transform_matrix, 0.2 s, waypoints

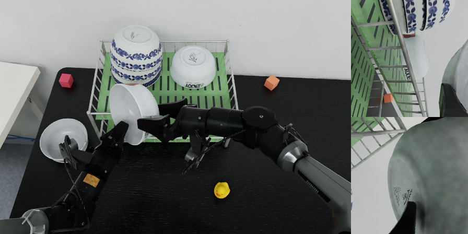R 313 30 324, 26 93 -26, -77 37 52, 77. L 320 109 254, 94 -35 -6, -2 -23 97, 25. Camera -12 -17 859, 52 0 -85, 1 -100 1
right matrix: -0.583 -0.768 0.265 0.313 -0.065 0.369 0.927 0.030 -0.810 0.523 -0.265 0.324; gripper: 0.077
left matrix: 0.351 -0.016 0.936 0.320 0.911 -0.226 -0.345 0.109 0.218 0.974 -0.064 0.254; gripper: 0.025

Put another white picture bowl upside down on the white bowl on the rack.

right matrix: -0.569 -0.784 0.247 0.310 -0.068 0.345 0.936 0.029 -0.819 0.516 -0.250 0.327; gripper: 0.050
left matrix: 0.352 0.004 0.936 0.314 0.910 -0.238 -0.341 0.114 0.222 0.971 -0.087 0.252; gripper: 0.040
